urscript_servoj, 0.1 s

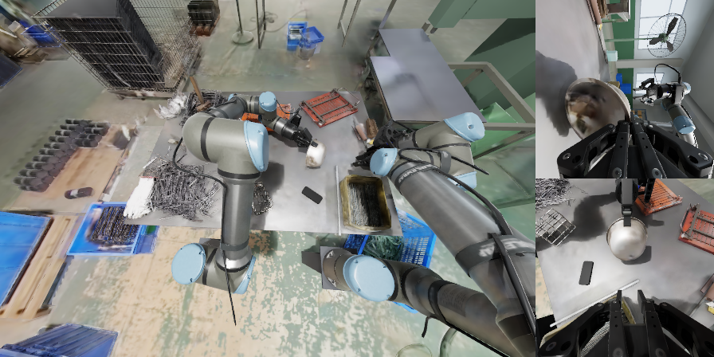R joints -95 -83 -126 -51 113 -63, 429 -343 167, 22 39 -89, 87 -50 -1, 33. L joints -98 -139 -68 -141 24 79, 527 -171 142, -50 -86 -8, -4 -7 100, 4. Camera 66 6 753, 41 6 -91, 6 -100 -4
servoj([-1.6546, -1.4439, -2.2044, -0.8849, 1.9759, -1.0980]) # right
rq_move(160) # right
servoj([-1.7020, -2.4221, -1.1947, -2.4530, 0.4274, 1.3717]) # left
rq_move(244) # left

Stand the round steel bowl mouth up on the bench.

rq_move(161) # right
servoj([-1.7091, -2.4072, -1.1962, -2.4579, 0.4209, 1.3638]) # left
rq_move(255) # left
